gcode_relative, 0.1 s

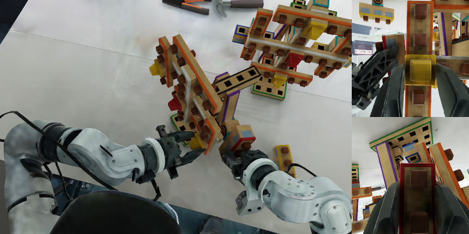R 250 -112 165, 53 43 -73, -39 89 25, 31. L 242 -38 191, 55 -68 -49, 78 63 0, 31. Camera 90 -33 687, 37 9 -92, 24 -97 0

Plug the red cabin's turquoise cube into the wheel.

T1 G91 G1 X0.1 Y0.3 Z0.5 A0.0 B0.0 C0.0 S0.0
T2 G91 G1 X0.0 Y0.0 Z0.0 A0.0 B0.0 C0.0 S0.0
